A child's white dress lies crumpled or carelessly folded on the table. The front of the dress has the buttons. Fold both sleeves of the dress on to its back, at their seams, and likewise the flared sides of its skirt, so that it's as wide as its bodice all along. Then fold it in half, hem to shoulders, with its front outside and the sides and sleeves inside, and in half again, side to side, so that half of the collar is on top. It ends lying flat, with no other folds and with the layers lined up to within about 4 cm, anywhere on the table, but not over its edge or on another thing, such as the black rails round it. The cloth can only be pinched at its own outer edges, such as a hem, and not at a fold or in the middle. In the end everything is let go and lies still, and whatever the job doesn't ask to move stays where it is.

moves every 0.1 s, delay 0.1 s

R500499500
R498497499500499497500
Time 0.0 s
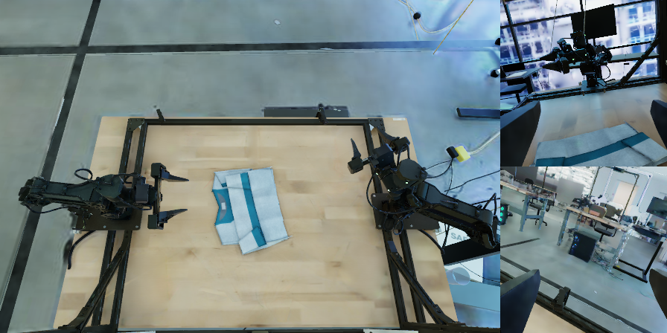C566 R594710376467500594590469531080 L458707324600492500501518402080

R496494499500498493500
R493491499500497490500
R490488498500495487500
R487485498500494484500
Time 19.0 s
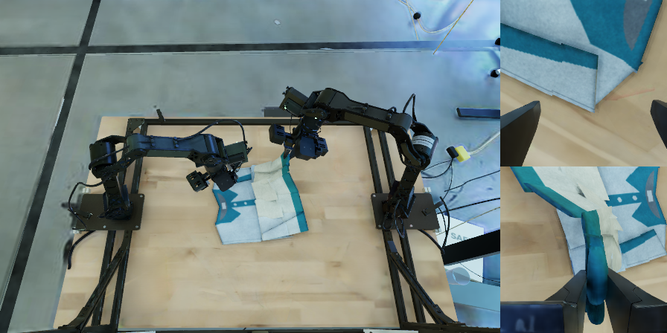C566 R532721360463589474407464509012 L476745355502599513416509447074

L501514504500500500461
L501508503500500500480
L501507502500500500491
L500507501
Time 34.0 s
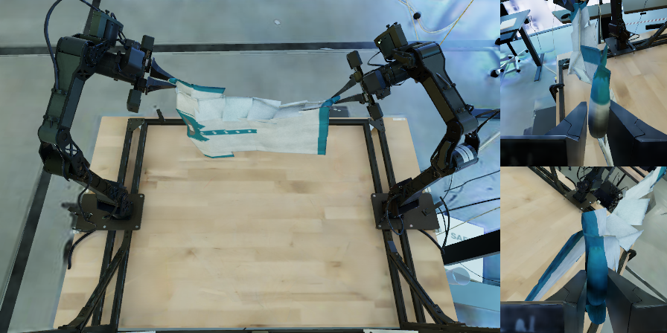C566 R560672380413546481458452577012 L455658382592538494485521403012

R500512494503496498490 L500502494495498500490
R500512493502496498490 L500503493495499500490
R500512492502496497490 L499503493495499500490
R500513492502497497490 L499504493494499500490
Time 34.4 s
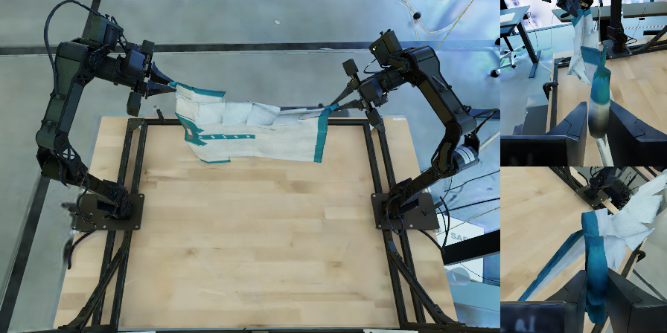C566 R559677377416550478452451573012 L455659379592538493487514402012

R500513492502497497490 L499504492494499500490
R500513491503496497490 L500504492494499500490
R500513491503496497490 L500504492494499500490
R500511493502497498490 L500503494495499500490
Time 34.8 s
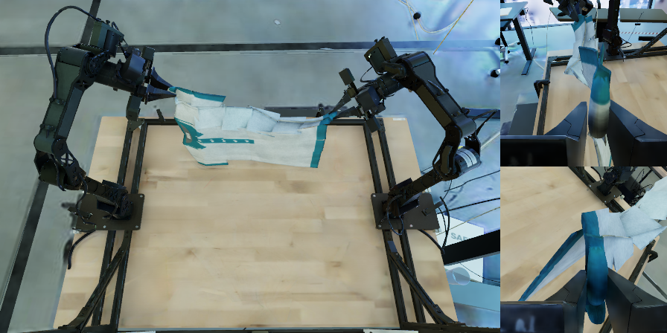C566 R560682373419554475446451569012 L455660376593537492489506401012

R500510493502497498490 L500504493495499500490
R500510492503497497490 L500504491494499500490
R500512491503497497490 L499505491493498500490
R500512490502497497490 L499504490493498500490
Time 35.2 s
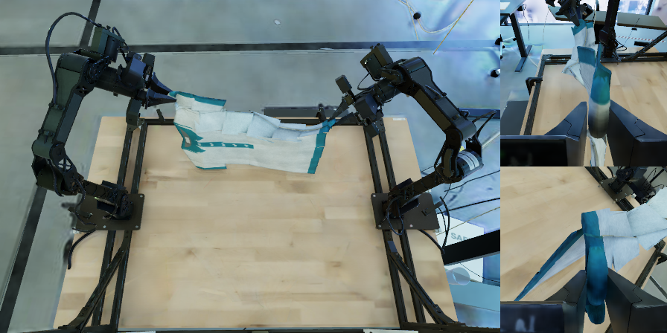C566 R559687370422557474442451565012 L455662373593536490490498400012

R500512490502497497490 L500505491494498500490
R500512491503497497490 L500505491494499501490
R500511490503497498490 L499505490494499501490
R500509488503497498490 L499506488493498500490
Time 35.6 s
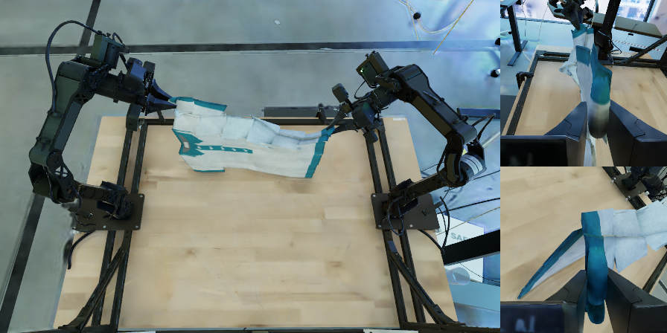C566 R559691367426561473437451561012 L455663369593535489493489401012

R500509488503497497490 L500508488492498500490
R500509488503497497490 L500508488492498501490
R500509488503497497490 L499508487492499501490
R500506492502499498490 L499505492496499500490
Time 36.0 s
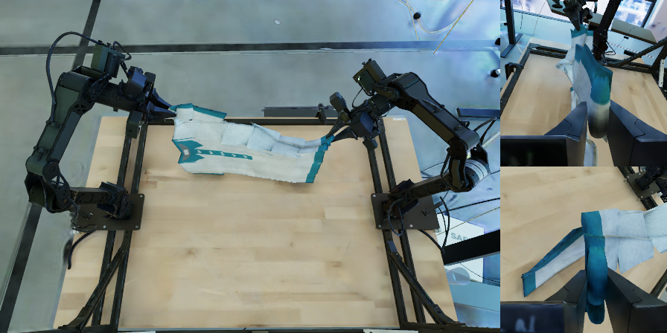C566 R559695362429565472433451555012 L455666364593535488495479402012

R499504493502499499490 L500506493496499500490
R500504491502499498490 L500508491495498501490
R500505489503498498490 L499510488494498501490
R500505489503499498490 L499510488494498501490
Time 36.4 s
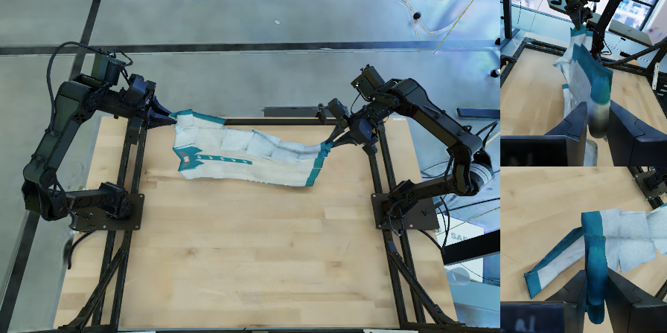C566 R559697358432568473430451552012 L455669360593534488498472404012

R500505489502499498490 L500510489494498501490
R500504489502499498490 L500510489494498501490
R500503493 L499506493496499500490
R500503494502499499490 L499506493496499500490
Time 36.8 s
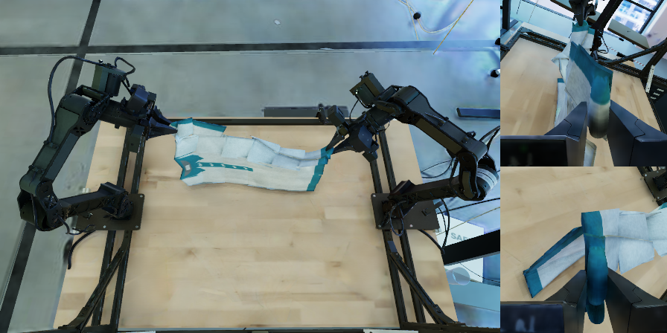C566 R559698354434570474428451549012 L455672356593534487500464407012

R501504492502499499490 L500508491496499501490
R500504489502498498490 L500511489495498501490
R500504490502499498490 L499511490496498501490
R500504490502499498490 L499511490495498501490
